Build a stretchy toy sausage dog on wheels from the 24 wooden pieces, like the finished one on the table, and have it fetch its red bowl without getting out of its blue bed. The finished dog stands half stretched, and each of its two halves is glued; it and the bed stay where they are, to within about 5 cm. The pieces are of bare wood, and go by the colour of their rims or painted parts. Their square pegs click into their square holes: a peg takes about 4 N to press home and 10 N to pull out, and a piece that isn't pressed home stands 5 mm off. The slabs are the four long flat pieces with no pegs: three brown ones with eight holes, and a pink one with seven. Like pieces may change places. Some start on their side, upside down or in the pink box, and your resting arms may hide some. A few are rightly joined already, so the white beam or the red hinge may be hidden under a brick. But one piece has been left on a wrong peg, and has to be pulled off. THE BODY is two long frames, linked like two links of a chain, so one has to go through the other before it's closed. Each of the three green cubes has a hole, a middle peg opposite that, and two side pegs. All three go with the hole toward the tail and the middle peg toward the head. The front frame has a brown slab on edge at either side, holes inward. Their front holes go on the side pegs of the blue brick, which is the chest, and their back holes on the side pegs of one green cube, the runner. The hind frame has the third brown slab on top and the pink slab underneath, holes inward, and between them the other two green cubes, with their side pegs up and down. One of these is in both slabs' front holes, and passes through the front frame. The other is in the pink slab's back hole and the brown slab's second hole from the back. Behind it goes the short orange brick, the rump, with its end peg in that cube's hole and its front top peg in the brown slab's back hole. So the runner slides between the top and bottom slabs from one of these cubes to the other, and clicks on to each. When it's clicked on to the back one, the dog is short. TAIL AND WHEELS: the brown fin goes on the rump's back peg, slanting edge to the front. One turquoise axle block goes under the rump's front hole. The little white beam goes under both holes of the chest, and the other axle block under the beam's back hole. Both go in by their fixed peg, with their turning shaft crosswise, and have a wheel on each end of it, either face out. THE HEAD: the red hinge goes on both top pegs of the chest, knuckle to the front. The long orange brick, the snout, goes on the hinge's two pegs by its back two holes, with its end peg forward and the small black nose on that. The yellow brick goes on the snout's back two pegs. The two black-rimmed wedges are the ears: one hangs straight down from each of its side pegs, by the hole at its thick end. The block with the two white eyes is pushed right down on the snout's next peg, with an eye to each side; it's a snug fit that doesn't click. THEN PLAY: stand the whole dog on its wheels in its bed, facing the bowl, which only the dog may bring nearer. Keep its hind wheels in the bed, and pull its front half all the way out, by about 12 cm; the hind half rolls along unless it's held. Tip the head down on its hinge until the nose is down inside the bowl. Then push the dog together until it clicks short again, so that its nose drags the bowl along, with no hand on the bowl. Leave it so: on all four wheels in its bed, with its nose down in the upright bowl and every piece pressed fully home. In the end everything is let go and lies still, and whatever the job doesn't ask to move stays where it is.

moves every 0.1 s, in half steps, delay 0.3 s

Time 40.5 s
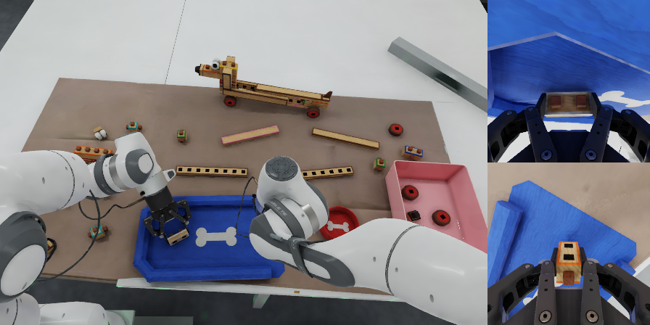C558 R519732332498600499554500416032e587608252 L451743325536571440585500552063e402612281

R491510515498438498490
R489512517498438498490
R489512517498438498490
R489514517498438498490
R487514517498438500490
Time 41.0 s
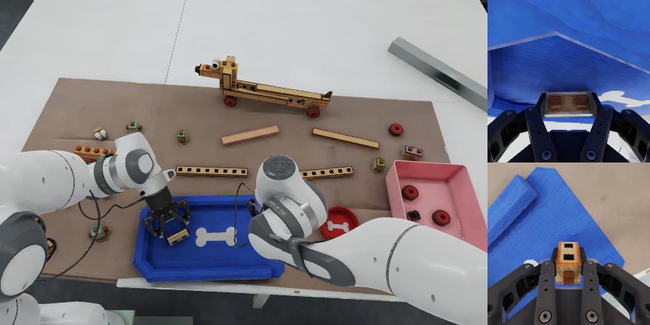C558 R518731332499600499581500441032e587608252 L451743325536571440585500552063e402612281

R487514517498438500490
R487512517498438498490
R489512517498438498490
R487514517498438498490
R487514517498438498490
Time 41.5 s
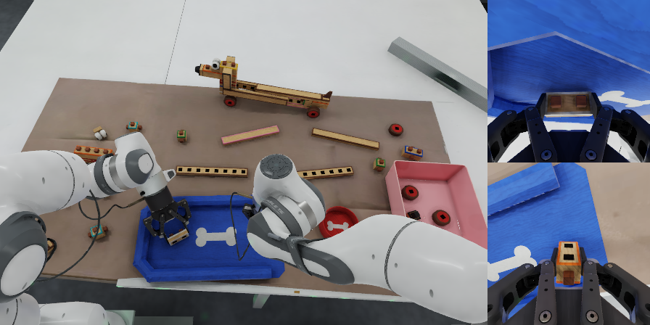C558 R518731332499600499596500474032e586609254 L451743325536571440585500552063e402612281

R489514517498438498490
R489514517498438498490
R489514517498438498490
R489514517498438498490
R487514517498436498490
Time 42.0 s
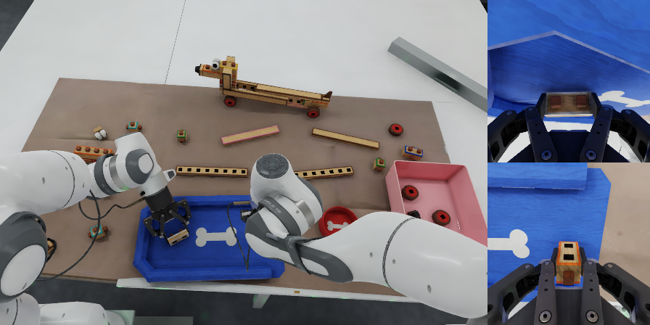C558 R517731333500600499600500506032e586609255 L451743325536571440585500552063e402612281

R487514517496436498490
R487514517496438498490
R487514517498438498490
R489516517498438498490
R489518517498438498490
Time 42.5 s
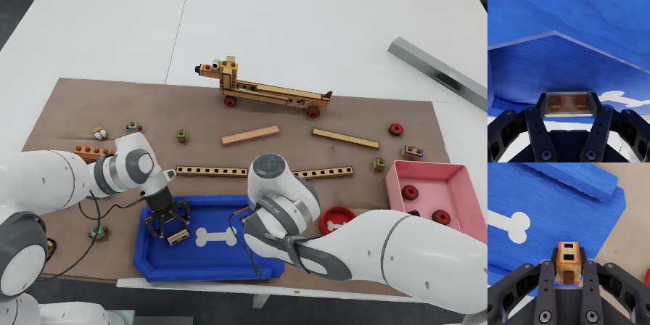C558 R516731333501600499591500542032e586609256 L451743325536571440585500552063e402612281

R489522517498438498490
R487526519498438500490
R487528519498450500490
R487530519498464500490
R487530519500476500490
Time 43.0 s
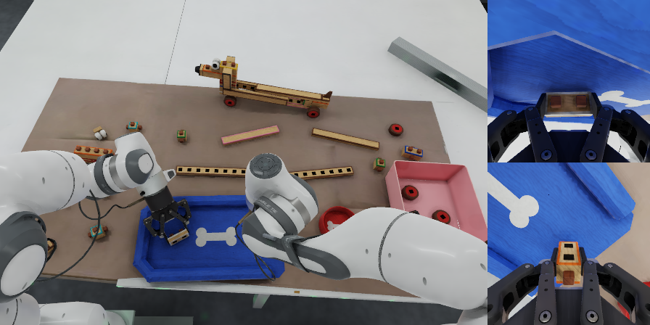C558 R515731333502600499567500574032e586609258 L451743325537571440585500552063e402612281

R487532519500484500490
R487526519500490500490
R489522517500492502490
R489518519500492502490
R489516519500494502490
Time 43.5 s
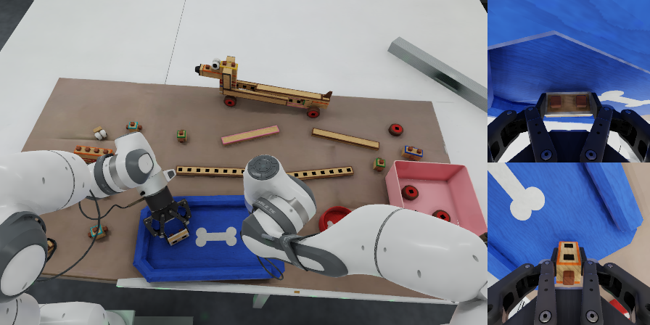C558 R515733334503600498554500584032e585610260 L451743325537571440585500552063e402612281

R489516517500494502490
R489516517500494500490
R491516515
R493512510
R494508506
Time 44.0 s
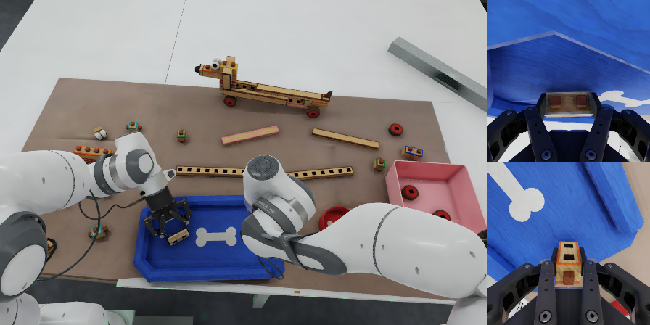C558 R514735334502600498553500585032e585610261 L451743325537571440585500552063e402612281

hold
hold
R504496498
R504496498
R504496498
